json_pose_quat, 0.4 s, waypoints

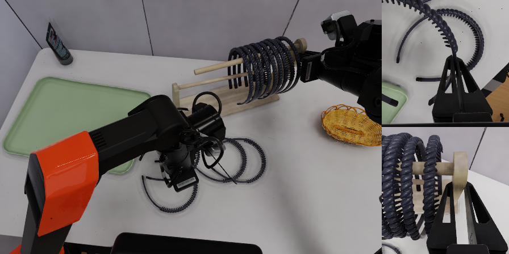R 501 -218 215, 78 36 -51, 42 -91 0, 11. L 221 36 84, -4 -8 -100, -87 -50 8, 2. Camera 67 -3 657, 44 5 -89, 11 -99 0
{"right": {"position": [0.501, -0.218, 0.215], "rotation": [0.106, -0.848, -0.185, -0.485], "gripper": 0.011}, "left": {"position": [0.221, 0.036, 0.084], "rotation": [0.045, 0.865, -0.500, 0.001], "gripper": 0.002}}

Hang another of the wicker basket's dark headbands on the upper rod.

{"right": {"position": [0.501, -0.218, 0.216], "gripper": 0.000}, "left": {"position": [0.267, 0.040, 0.158], "rotation": [0.174, 0.834, -0.488, 0.191], "gripper": 0.000}}
